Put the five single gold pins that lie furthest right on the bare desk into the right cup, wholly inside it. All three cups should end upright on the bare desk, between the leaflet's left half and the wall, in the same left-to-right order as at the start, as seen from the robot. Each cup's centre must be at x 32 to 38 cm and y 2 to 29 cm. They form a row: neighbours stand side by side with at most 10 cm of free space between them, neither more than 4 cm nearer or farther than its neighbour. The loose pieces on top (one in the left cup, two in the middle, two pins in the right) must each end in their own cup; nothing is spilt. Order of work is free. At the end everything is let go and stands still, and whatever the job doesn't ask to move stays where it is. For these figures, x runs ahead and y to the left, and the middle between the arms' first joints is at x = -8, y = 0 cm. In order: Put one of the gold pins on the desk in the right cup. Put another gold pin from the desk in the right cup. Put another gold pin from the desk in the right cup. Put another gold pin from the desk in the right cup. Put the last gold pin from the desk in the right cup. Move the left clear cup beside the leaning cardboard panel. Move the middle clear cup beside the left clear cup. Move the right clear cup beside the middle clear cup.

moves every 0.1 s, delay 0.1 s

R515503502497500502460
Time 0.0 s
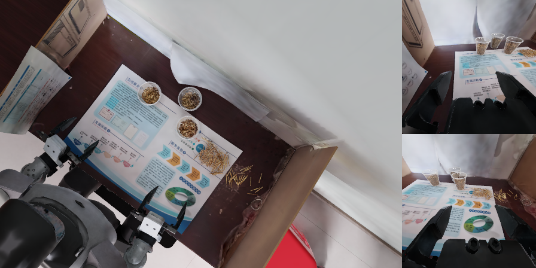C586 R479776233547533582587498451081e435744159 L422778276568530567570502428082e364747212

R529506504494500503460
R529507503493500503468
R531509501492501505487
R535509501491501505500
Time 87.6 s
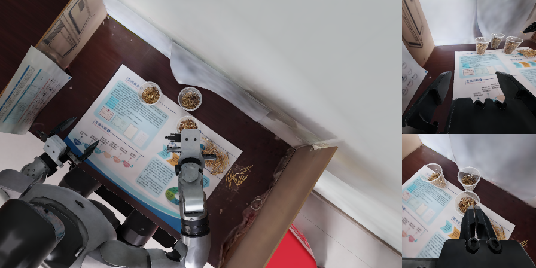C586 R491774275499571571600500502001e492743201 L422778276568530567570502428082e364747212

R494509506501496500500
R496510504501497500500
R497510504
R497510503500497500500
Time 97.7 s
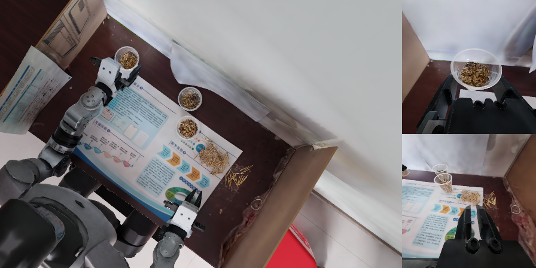C586 R497771236541550576588500453010e465740158 L448782327546543578586499450055e402767256

L479503528500484502490
L482502525500486501490
L484506521500489501490
L486507519500491501490
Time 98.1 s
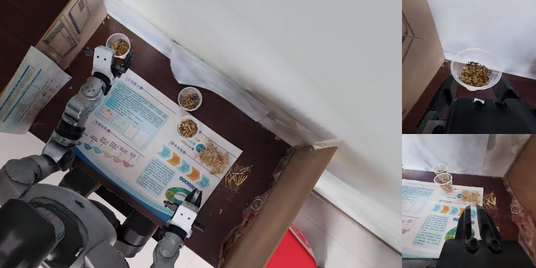C586 R497771236541550576588500453010e465740158 L442783335533544584593499464055e405766260

L487507519501493502490
L488505517501494502490
L491504513501496502490
L495505509
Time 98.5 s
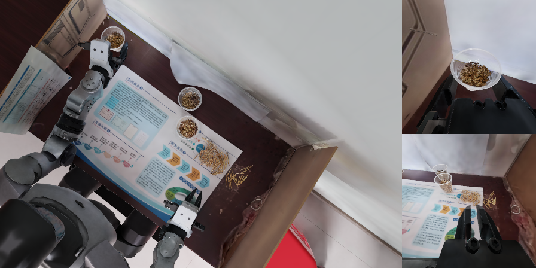C586 R497771236541550576588500453010e465740158 L438785341526544586596499472055e406765262

L496505506
L498506505
L499505505
L499505505
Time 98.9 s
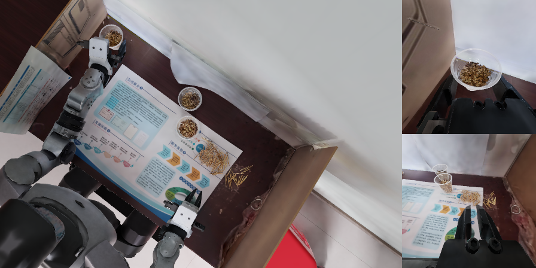C586 R497771236541550576588500453010e465740158 L437788342524545586596499473055e405764263

L499504505
L500502504502500501514
L500501502501500501512
L500501501501500502508
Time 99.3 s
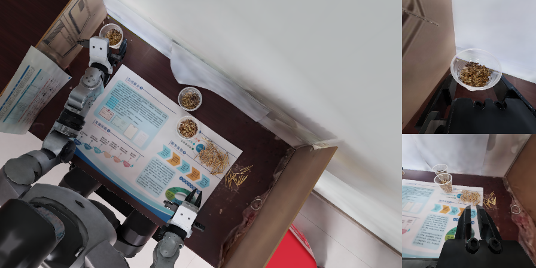C586 R497771236541550576588500453010e465740158 L437789344524543587596499474066e405764264

hold
hold
hold
hold
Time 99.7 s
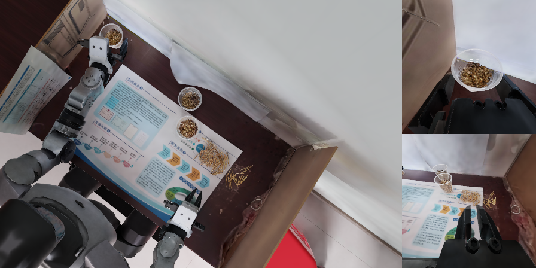C586 R497771236541550576588500453010e465740158 L436789344524543587596500474066e406764264

hold
hold
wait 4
L496497486
L492495471
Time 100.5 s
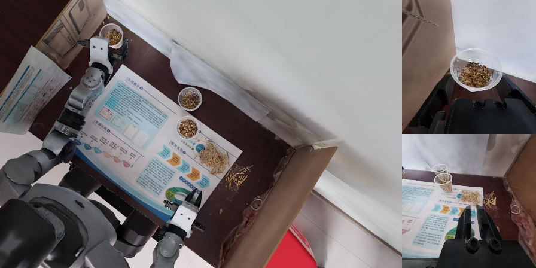C586 R497771236541550576588500453010e465740158 L436790343524544587596501473066e405765262

L493492472
L502490472501503499500
L507492468501505499500
L509495463500506499500
